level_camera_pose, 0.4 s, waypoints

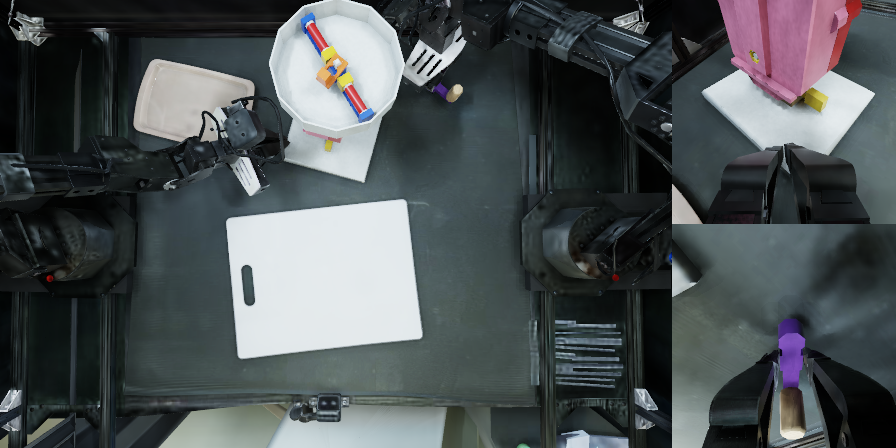R 194 666 297, 12 99 -10, 66 -1 75, 18. L -94 653 175, 73 58 37, 45 -1 -89, 0. Camera 701, 1 100 3, 100 -1 0
R548667324512599490566499575018 L477663294573558537545499411000

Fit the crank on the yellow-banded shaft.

R556656313488595530558482579000
